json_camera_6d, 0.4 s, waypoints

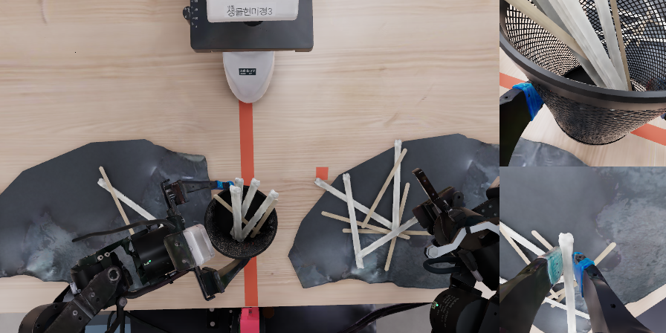R 261 66 661, 3 -12 99, 55 83 8, 8. L -11 68 622, 87 -35 35, 38 93 -1, 85. Camera 706, 0 -1 -100
{"right": {"position": [0.261, 0.066, 0.661], "rotation": [0.834, -0.545, -0.088, 0.551, 0.830, 0.084], "gripper": 0.008}, "left": {"position": [-0.011, 0.068, 0.622], "rotation": [0.325, -0.138, -0.936, 0.377, 0.926, -0.006], "gripper": 0.085}}

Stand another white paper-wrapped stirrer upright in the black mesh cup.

{"right": {"position": [0.251, 0.062, 0.636], "rotation": [0.772, -0.611, -0.175, 0.634, 0.758, 0.151], "gripper": 0.000}, "left": {"position": [-0.011, 0.068, 0.622], "rotation": [0.330, -0.144, -0.933, 0.369, 0.929, -0.013], "gripper": 0.044}}
